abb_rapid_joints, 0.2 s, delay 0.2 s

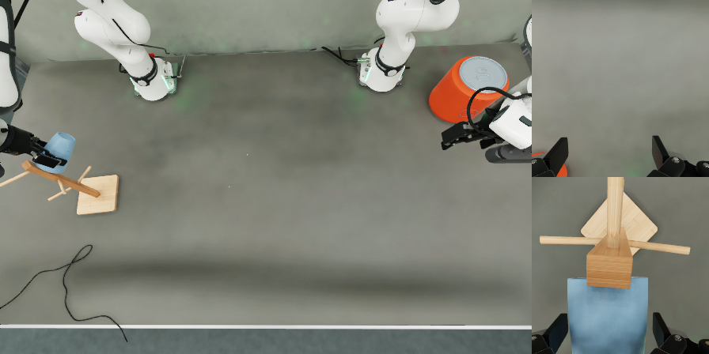R joints -9 -5 -10 -120 3 107 23, 468 -656 299, -11 11 -99, -66 -75 -1, 89. L joints -6 0 2 -94 -1 91 -3, 542 489 440, -5 -2 -100, 0 -100 2, 89. Camera 820 42 1047, -33 -4 -94, 1 100 -5
T_ROB_R: MoveAbsJ [-8.6,-4.6,-10.5,-120.0,3.2,107.0,22.6], vmax, fine, tool0;
T_ROB_R: g_MoveTo 88.8;
T_ROB_L: MoveAbsJ [-5.8,-0.2,2.3,-93.7,-1.0,90.5,-3.2], vmax, fine, tool0;
T_ROB_L: g_MoveTo 89.4;

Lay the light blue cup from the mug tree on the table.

T_ROB_R: MoveAbsJ [-8.5,-4.7,-10.1,-120.1,3.0,107.0,22.6], vmax, fine, tool0;
T_ROB_R: g_MoveTo 89.4;
